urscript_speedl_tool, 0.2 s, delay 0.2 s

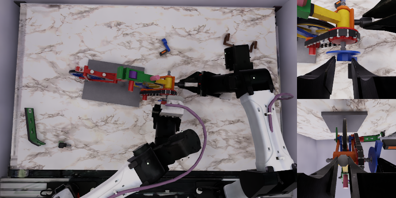R 132 682 106, -59 81 4, -9 -2 -100, 19. L 67 666 34, 12 51 85, 99 -7 -9, 25. Camera 853, 1 100 8, 100 -1 0

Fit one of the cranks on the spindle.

speedl(in_tool([0.000, 0.000, 0.000, 0.00, 0.00, 0.00]), a=5) # right
rq_move(255) # right
speedl(in_tool([0.000, 0.000, 0.000, 0.00, 0.00, 0.00]), a=5) # left
rq_move(255) # left
